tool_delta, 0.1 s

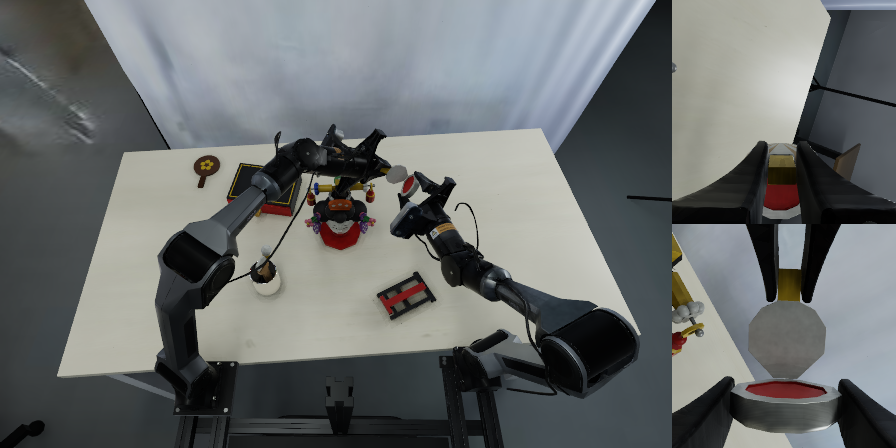R 158 675 510, -31 16 94, 48 -83 30, 56. L 93 650 547, 74 58 35, 49 -82 31, 14. Camera 934, -1 85 53, 100 1 0

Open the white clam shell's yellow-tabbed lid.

R515500498500506498487 L525500504498509499495
